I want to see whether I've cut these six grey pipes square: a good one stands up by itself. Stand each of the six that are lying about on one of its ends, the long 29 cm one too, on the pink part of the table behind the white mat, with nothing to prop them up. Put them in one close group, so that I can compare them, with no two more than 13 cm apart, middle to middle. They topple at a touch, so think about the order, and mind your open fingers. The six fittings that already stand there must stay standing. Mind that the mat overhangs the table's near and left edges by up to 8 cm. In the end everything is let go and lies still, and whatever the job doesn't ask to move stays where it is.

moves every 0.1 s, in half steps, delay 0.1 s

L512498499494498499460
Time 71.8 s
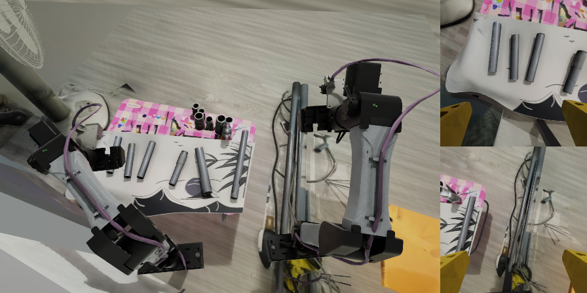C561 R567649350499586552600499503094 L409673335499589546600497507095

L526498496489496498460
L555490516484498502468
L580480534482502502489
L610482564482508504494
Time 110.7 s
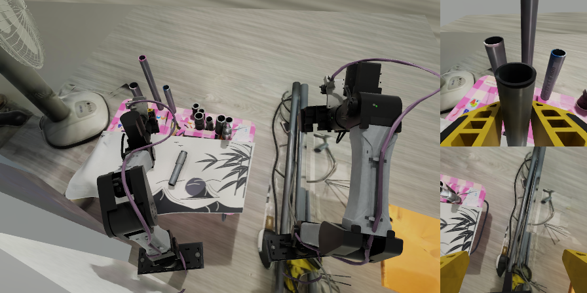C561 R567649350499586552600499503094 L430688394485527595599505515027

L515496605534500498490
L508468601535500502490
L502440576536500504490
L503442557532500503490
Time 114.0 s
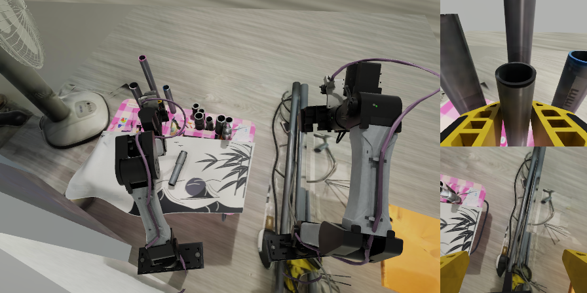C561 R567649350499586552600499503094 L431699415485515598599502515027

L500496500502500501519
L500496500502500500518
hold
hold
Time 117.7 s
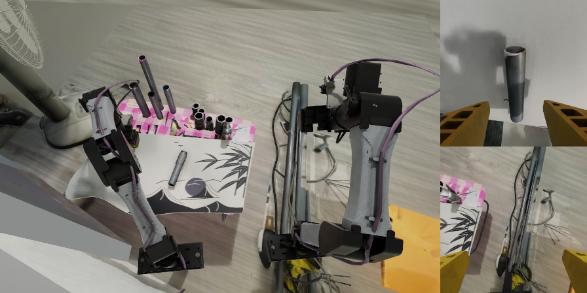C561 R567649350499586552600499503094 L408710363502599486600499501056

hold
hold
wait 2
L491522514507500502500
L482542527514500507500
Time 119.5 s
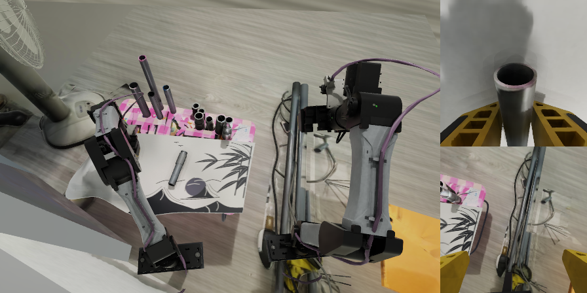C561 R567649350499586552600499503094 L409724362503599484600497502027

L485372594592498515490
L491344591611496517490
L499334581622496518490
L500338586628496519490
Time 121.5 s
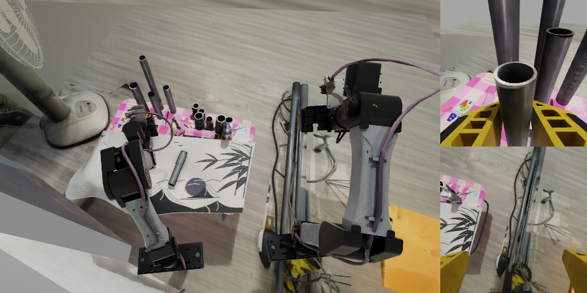C561 R567649350499586552600499503094 L422703399485523596599501515027

L507440519524500505490
L507438519524502505490
L509438519524502505490
L509440519522502505490
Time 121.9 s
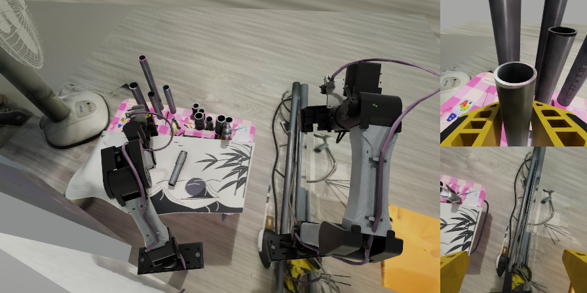C561 R567649350499586552600499503094 L422702399484522596599501516027

L508446517519502504490
L505458511515500503490
L499472504511500502490
L499482502507500502490
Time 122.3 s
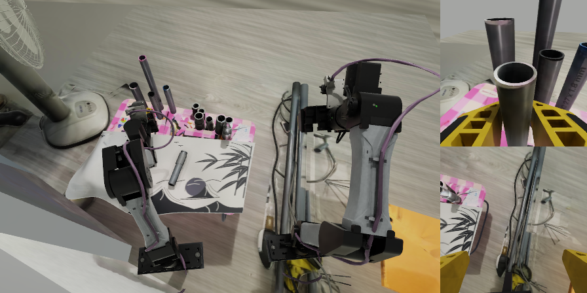C561 R567649350499586552600499503094 L423697401485515598599501515027

L498490500
L500494500
hold
hold
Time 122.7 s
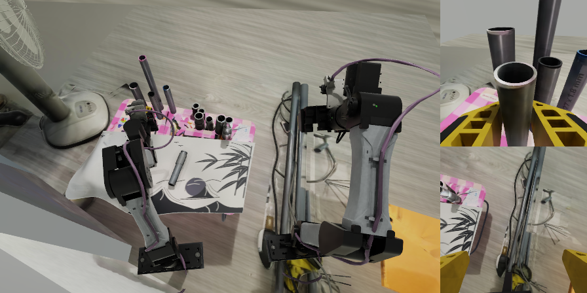C561 R567649350499586552600499503094 L423695402485513598599502515027

hold
L499504504
L498510509498500499490
L496520511
L496532511
L498548509491500498490
L499554506491500498490
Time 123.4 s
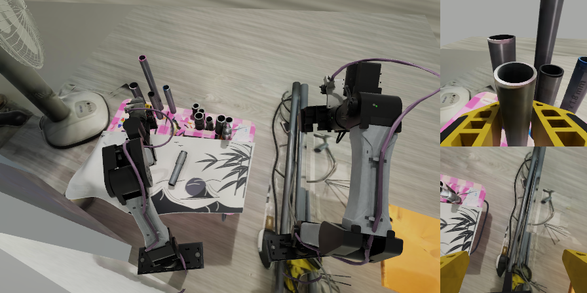C561 R567649350499586552600499503094 L422695404485512598599502515027

L501546506494500499490
L501538504
L500532502
L500528502
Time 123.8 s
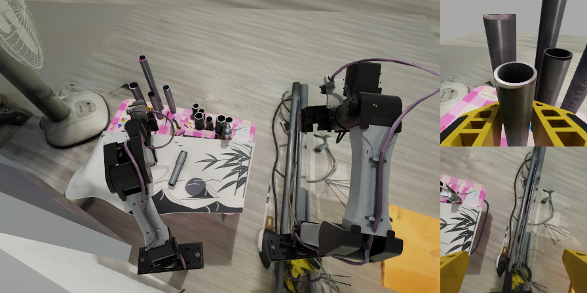C561 R567649350499586552600499503094 L422699404485513598599502515027

L500524502498500499519
L502522501496500499519
L502520501496500499517
L502524500
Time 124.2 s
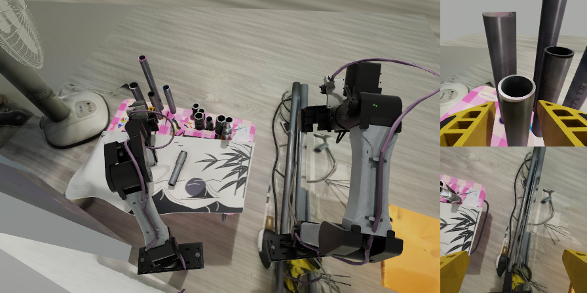C561 R567649350499586552600499503094 L422699404485512598599502515044

L502524500
L502524500
L506528484491500498500
L510530471489502498500
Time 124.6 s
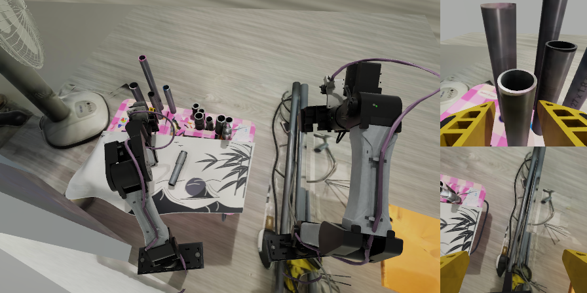C561 R567649350499586552600499503094 L422701404485514598599501515044

L523560431460506495517
L535586397433510493517
L539556388421514496510
L538520394422518500500
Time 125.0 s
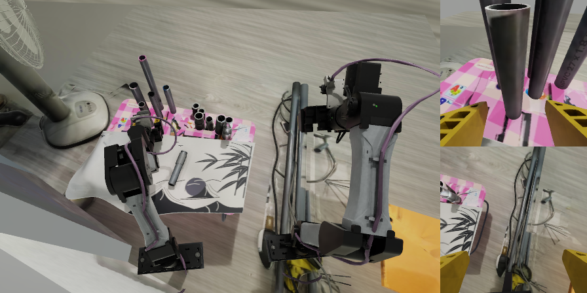C561 R567649350499586552600499503094 L426712393487537592599502513060

L545510395418520501500
L551524387412522501500
L562530380405522500500
L567530369402522501500
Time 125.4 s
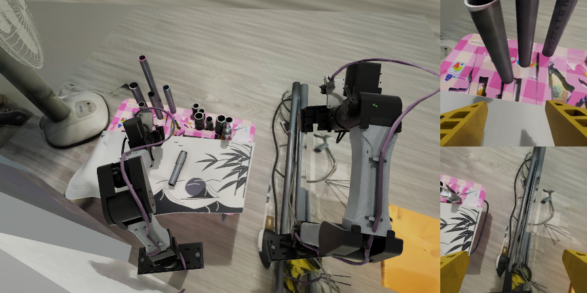C561 R567649350499586552600499503094 L432708383494565576600507502060

L573524359398522504500
L575514350396522504500
L580508353394522505500
L583506355394522505500
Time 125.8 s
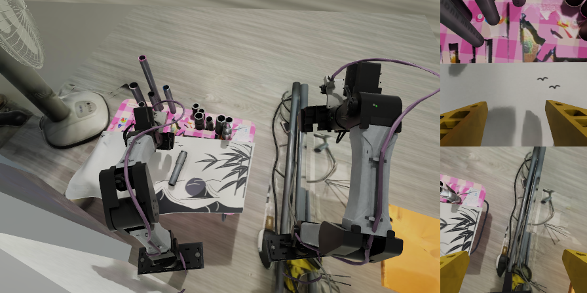C561 R567649350499586552600499503094 L444707370499590544599508487060

L575516373400520505500
L565528384402518505500
L543528405417512505500
L529520425433508506500
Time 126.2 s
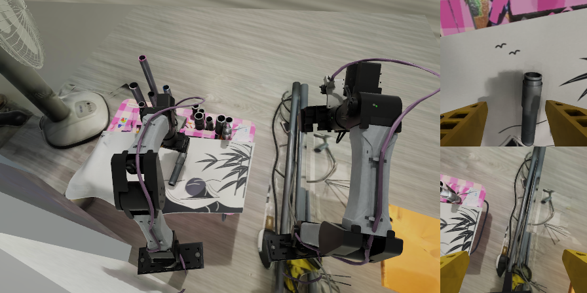C561 R567649350499586552600499503094 L456709362500600507596502471060

L515510443452504505500
L508502455466502504500
L501498461474500502500
L497496462480498501500
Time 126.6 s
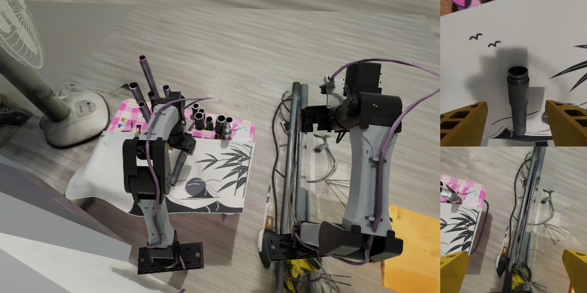C561 R567649350499586552600499503094 L459711361498600494595500468060

L497496462482498500500
L497496462484498502500
L497496464484498502500
L497496464484498502500
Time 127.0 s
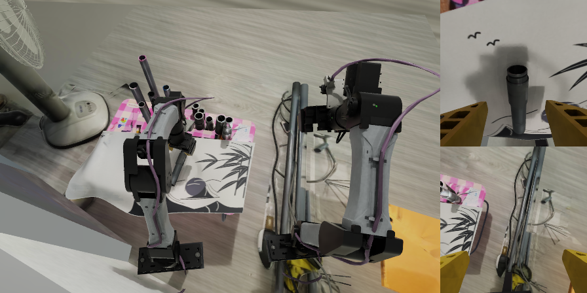C561 R567649350499586552600499503094 L459711360498600493595500468060

L498496466486498501500
L498496474488498501500
L498498482492498500500
L500498490
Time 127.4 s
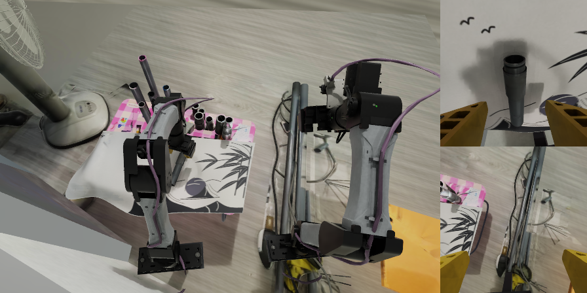C561 R567649350499586552600499503094 L459711356497599487595498469060

hold
hold
hold
hold
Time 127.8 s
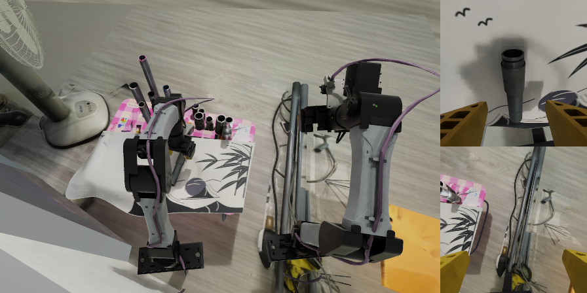C561 R567649350499586552600499503094 L459711356497599485595498469060

L496520517510500500500
L495540530516498498500
L495566522512498499500
L496584509506498499500
L496580499500500500492
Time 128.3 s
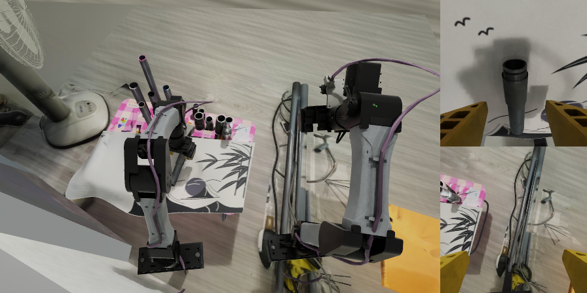C561 R567649350499586552600499503094 L459717357497599489595499469060

L496572493496500501492
L498542499500500500483
L497522503502500500488
L497508505502500500460
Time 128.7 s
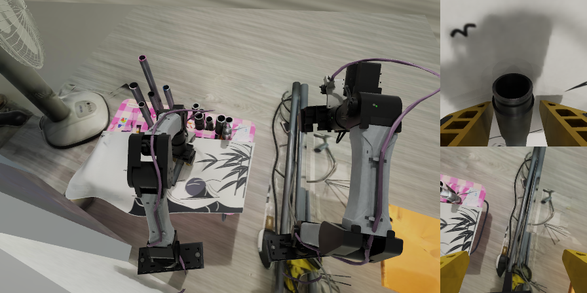C561 R567649350499586552600499503094 L459725356497599487595498469042

L497506503502500500460
L493486487494500499470
L492468473485500499470
L480436538518496498470
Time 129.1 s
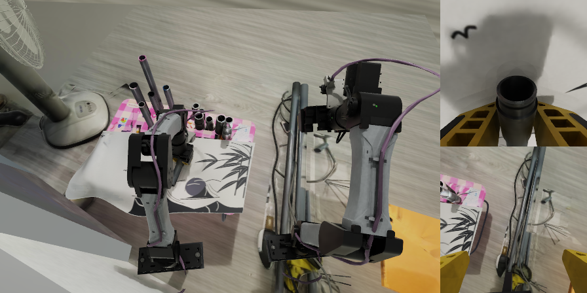C561 R567649350499586552600499503094 L459724355497599485595498469030

L469410610554492495490
L457382646591486495490
L452358653616484493490
L454346645626482493490
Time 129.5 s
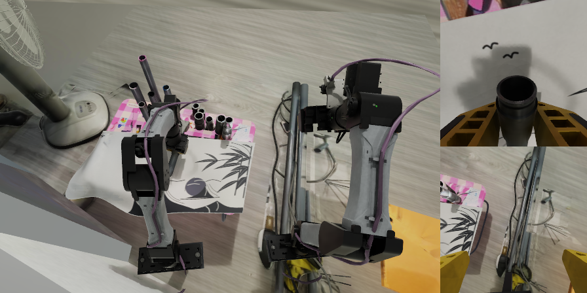C561 R567649350499586552600499503094 L452712369498599513597505477030

L457348640628482492490
L461358639626480493490
L463360636628480492490
L468358623628480492490
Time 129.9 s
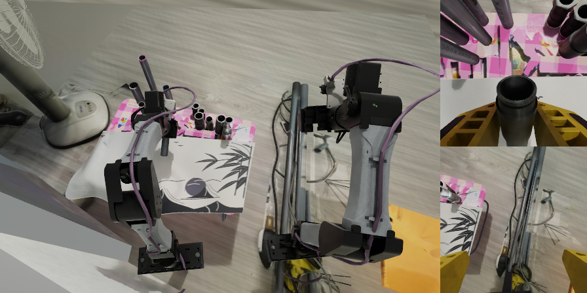C561 R567649350499586552600499503094 L446698383495580560599512492030

L469350612630482494490
L473354595626482495490
L475358578622482496490
L478388563608484497490
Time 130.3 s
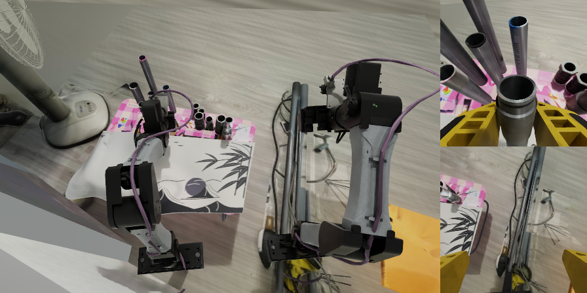C561 R567649350499586552600499503094 L444690395491545589600508506030

L481428552592484497490
L491476541563488497490
L496502536543492498490
L504494526533496500490
